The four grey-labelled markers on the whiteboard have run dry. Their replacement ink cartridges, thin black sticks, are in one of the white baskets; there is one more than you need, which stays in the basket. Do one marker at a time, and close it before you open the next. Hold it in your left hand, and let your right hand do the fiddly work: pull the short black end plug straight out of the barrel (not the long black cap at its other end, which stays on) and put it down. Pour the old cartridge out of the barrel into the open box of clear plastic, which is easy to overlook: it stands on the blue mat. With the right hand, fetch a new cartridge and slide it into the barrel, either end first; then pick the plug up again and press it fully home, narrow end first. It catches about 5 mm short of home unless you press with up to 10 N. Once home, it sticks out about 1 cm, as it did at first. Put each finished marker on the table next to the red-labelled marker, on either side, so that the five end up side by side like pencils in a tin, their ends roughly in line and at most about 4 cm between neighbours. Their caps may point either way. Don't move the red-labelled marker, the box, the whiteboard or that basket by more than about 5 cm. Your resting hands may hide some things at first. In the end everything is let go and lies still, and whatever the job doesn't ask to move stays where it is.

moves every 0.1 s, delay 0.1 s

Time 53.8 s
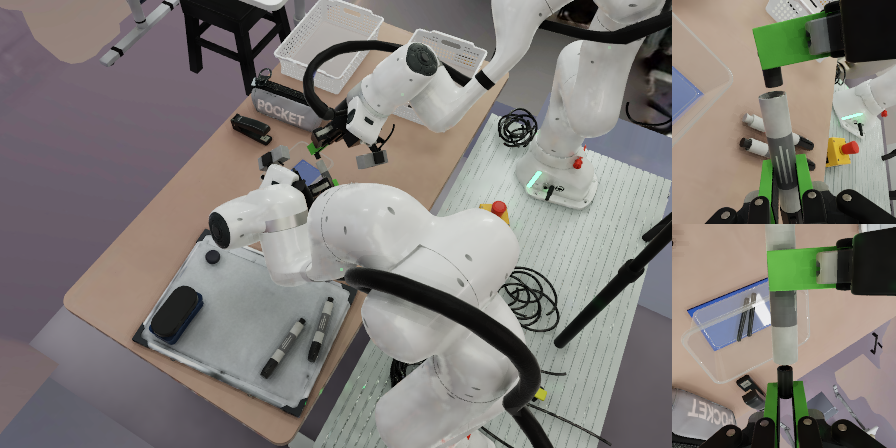C558 R484747453441581507434457438013e624657483 L495758434558550564568427496018e529656324

hold
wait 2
R500502498499500500490
R501504496498501500490
R502505494
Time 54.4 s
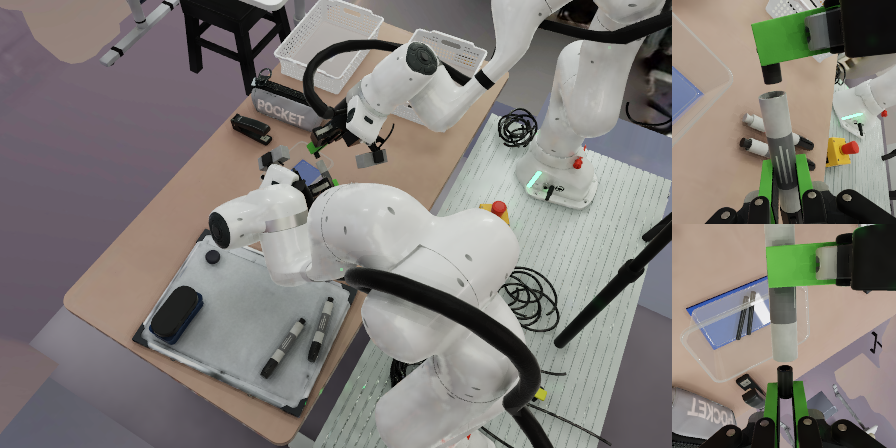C558 R484748452441581506434456439013e624657483 L495758434558550564568427496018e529656324

R503505493
R503504494
R503504495
R503504494
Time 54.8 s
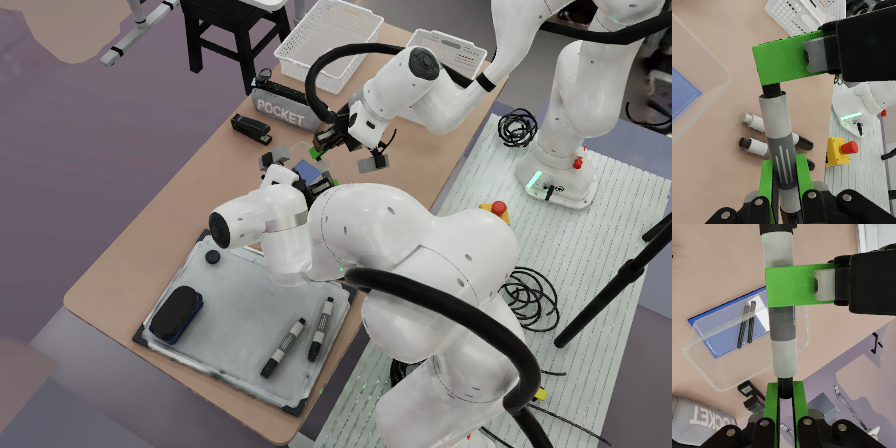C558 R486749450441581506434456439013e624657483 L495758434559550564568427495018e529656324

R503504493
R503504494
R502503495 L498499501
R501501498 L499499501
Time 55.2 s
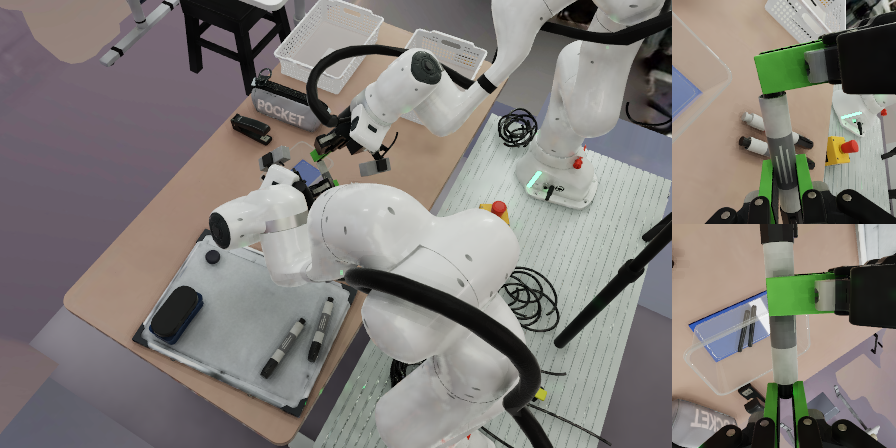C558 R486750449441581506434456439013e624657482 L495758434558550564568427495018e529656324

R499500500
hold
hold
hold
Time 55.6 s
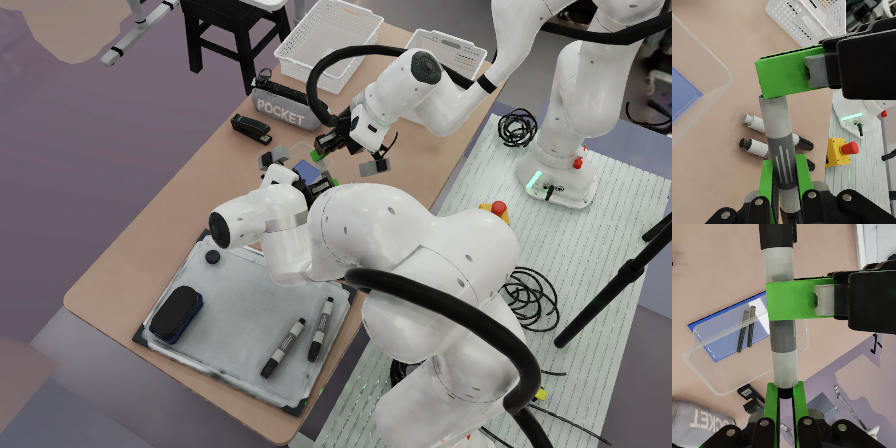C558 R486750449441581506434456439013e624657482 L495758434558550564568427496018e529656324

hold
R500501500499500499524
R500501500499500499524
R500500500500500500523
R500500501500500500514
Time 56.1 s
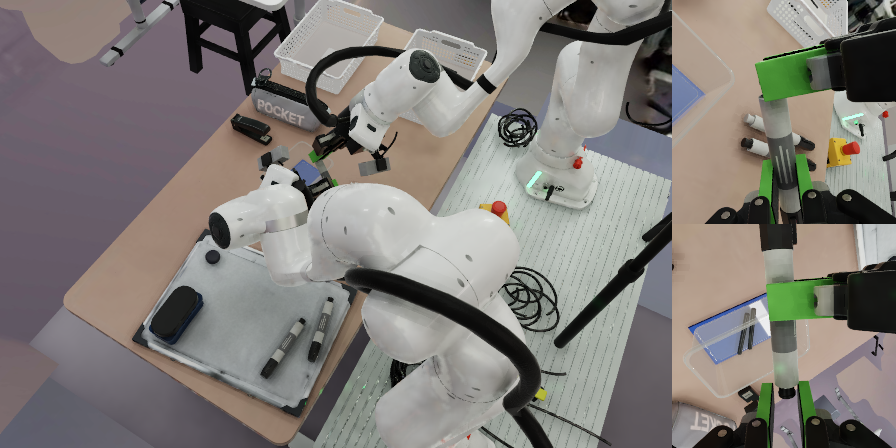C558 R486750448442581505434456439031e624657483 L494758434558550564568427496018e529656324

R494494511500500500506
R488488521
R492484540 L506502499493497500490
R502486551 L511504499486494501490
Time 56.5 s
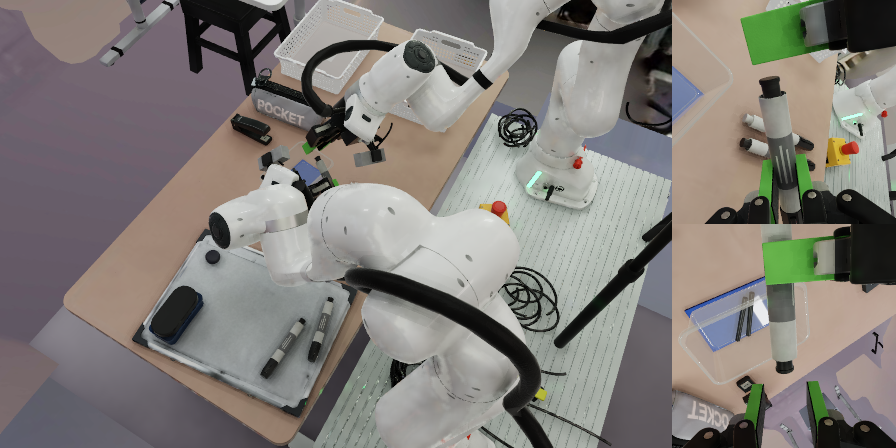C558 R482746457442581506433456440037e626656484 L495758434558552563567426499018e531656322

R516489560 L520504498476489504490
R522492560 L524505496469484504490
R523495553 L524508495470484506490
R512497528 L516507497479487505490
